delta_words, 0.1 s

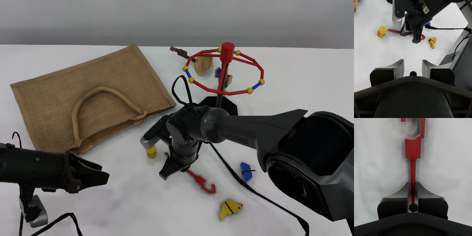R -3 685 299, -5 100 5, -67 1 -74, 6. L -166 533 214, 74 66 15, 59 -52 -62, 31. Camera 698, -2 84 54, 100 2 0

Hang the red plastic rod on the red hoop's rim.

R left 1 up 24 near 2 cw 1 tipleft 1 close 6 L right 6 down 2 away 10 tipnear 3 ccw 4 open 15
